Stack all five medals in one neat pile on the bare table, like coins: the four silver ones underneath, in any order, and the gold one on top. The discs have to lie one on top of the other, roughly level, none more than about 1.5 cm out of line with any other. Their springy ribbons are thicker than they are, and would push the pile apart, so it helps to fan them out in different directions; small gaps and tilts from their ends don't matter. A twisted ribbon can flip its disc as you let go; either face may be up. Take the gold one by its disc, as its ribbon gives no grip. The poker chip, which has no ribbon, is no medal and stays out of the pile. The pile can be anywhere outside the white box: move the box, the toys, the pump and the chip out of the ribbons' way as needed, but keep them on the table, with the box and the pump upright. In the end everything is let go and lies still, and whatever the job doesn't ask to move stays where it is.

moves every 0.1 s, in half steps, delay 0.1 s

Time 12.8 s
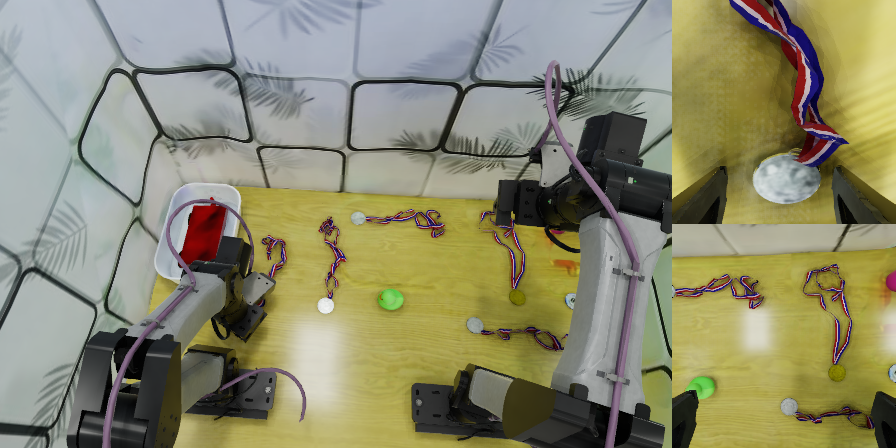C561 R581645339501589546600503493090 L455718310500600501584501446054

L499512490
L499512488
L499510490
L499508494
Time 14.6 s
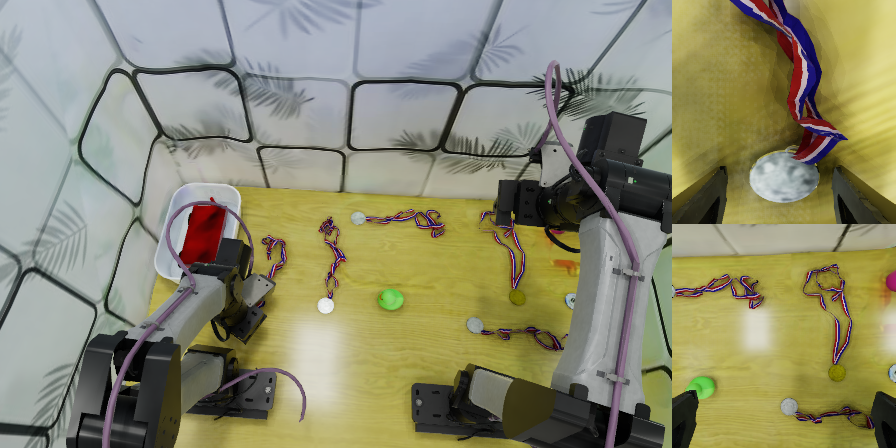C561 R581645339501589546600503493090 L454719309500600500584500446054

L500492500
L500492502
L500492502
L500492502
L500492504
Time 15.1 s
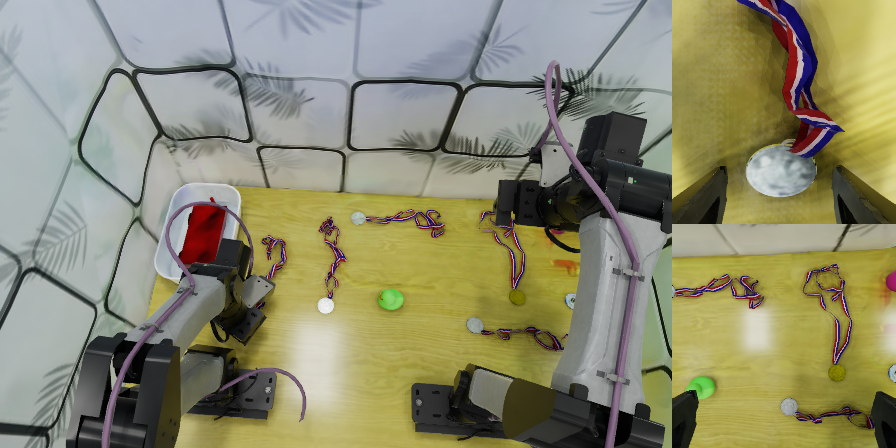C561 R581645339501589546600503493090 L454718308500600499584500446054

L501494506
L501494506
L500496504
hold
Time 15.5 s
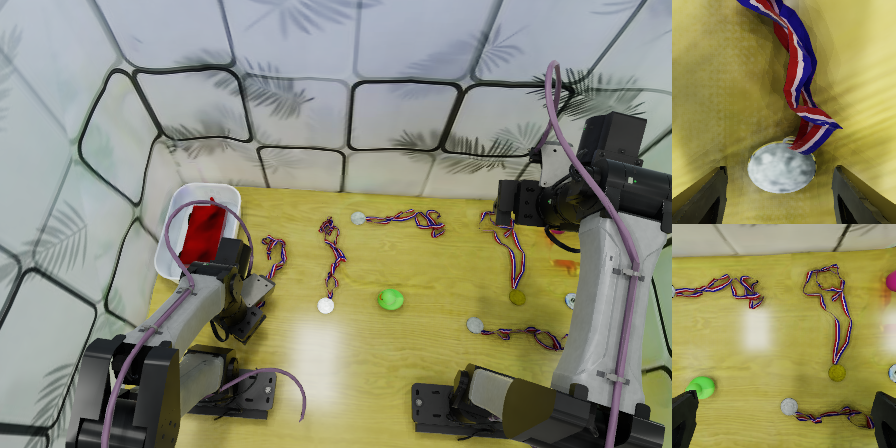C561 R581645339501589546600503493090 L454718309500600500584500446054

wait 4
L500500498
L500504498
L500510498
L500514498
